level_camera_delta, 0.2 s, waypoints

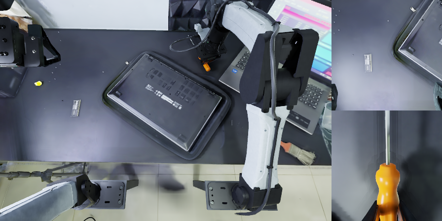R 163 530 437, -5 99 11, 94 1 34, 19. L -273 253 221, 1 89 46, 100 -2 2, 98. Camera 557, 0 93 38, 100 0 0

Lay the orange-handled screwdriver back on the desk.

R501502509504501500488 L500500500
